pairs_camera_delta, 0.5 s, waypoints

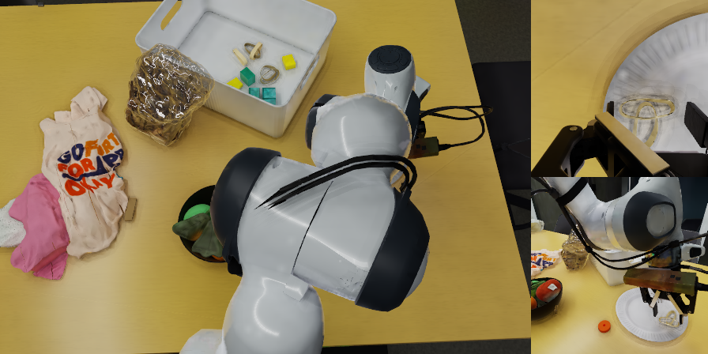R 283 -59 1085, 24 40 89, -97 11 21, 68. Camera 1014, 0 -40 -92

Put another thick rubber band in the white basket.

position x=+5 y=+3 z=+15 rotation rx=+1.0 ry=+0.3 rz=-0.6 grip=+1
